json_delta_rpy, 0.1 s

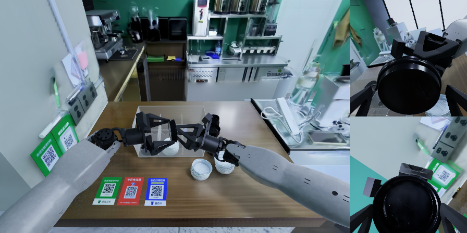R 622 49 237, 22 93 29, 53 14 -84, 80. L 619 80 240, 21 -98 0, -93 -20 -31, 89. Base. Camera 155 60 635, 81 0 -58, 0 -100 0

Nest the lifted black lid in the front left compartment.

{"right": {"grip": 0.84}, "left": {"position": {"x": 0.5, "y": -4.3, "z": -0.2}, "grip": 1.00}}
